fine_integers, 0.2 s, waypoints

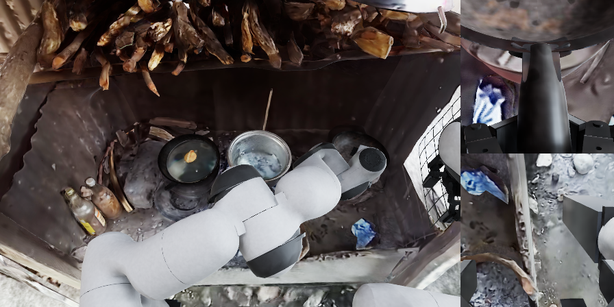R 237 -389 542, -3 -1 -100, -100 -1 3, 85. L 506 -349 228, 41 -19 -89, -43 -90 -1, 0. Camera -123 55 1099, 64 5 -76, 8 -100 0
23732,-38918,54179,22072,-21951,-176,8496,50637,-34936,22825,28933,-6635,6967,35

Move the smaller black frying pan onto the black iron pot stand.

23718,-38908,54171,22075,-21872,-209,8497,50065,-30805,27214,28344,-7855,6789,20
